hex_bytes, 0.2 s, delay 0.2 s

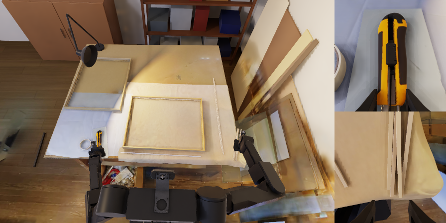R 489 1252 474, -1 100 0, 96 1 -28, 34. L -488 1312 525, -18 53 83, 98 0 21, 28. Camera 1330, 0 85 53, 100 -1 0

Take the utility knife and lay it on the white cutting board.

8037F57F9800800800A61800800800800800800FFF
